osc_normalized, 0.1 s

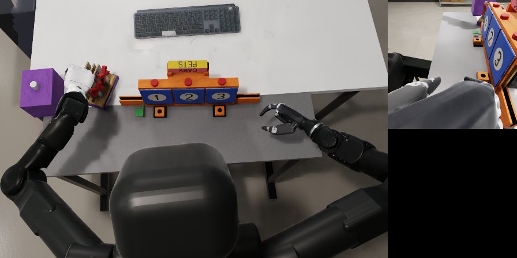R 389 -238 167, -7 89 -45, 100 8 0, 35, tips -22 88 168, -23 142 175, -27 102 120, -46 104 116, -64 103 111. L 534 340 151, 22 37 -90, 96 -25 13, 37, tips -6 88 165, -5 144 176, 7 100 122, 26 105 118, 44 108 116. Camera 55 -34 1146, 31 1 -95, -2 -100 -2

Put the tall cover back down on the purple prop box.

[0.000, 0.000, 0.000, 0.000, 0.000, 0.000, 0.18, 0.000, 0.000, 0.000, 0.000, 0.000, 0.000, 0.000, 0.000, 0.000, 0.000, 0.000, 0.000, 0.000, 0.000, 0.000, 0.006, 0.074, 0.008, -0.085, -0.009, 0.072, 0.05, 0.000, 0.000, 0.000, -0.001, 0.006, 0.001, 0.000, 0.000, 0.000, 0.000, 0.000, 0.000, 0.000, 0.000, 0.000]
